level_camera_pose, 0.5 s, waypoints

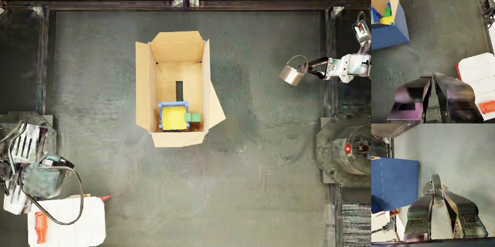R 298 739 222, -78 57 26, 62 77 15, 10. L -245 590 -31, 47 88 -8, -18 1 -98, 0. Camera 848, -1 99 10, 100 1 0
R575685305422557526562577515010 L439647242547588492482501402000

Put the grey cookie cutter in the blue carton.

R565687302412545514541560569000
